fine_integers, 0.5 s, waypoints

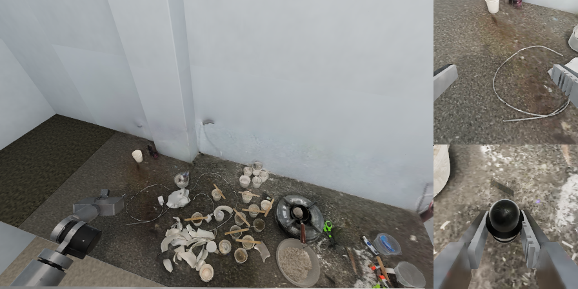R 170 -465 68, 63 -14 -76, -22 -98 0, 22. L 501 445 216, 74 4 -67, 3 -100 -2, 77. Base. Camera 81 -1 956, 71 0 -71, 0 -100 0
17015,-46474,6841,28605,-3100,10504,2241,50087,44496,21579,-28407,-288,-12675,7748,0,0,0

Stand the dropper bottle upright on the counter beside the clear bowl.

17122,-46451,6125,28601,-3119,10503,0,50073,44521,21584,-28401,-278,-12670,7748,-26,19,8
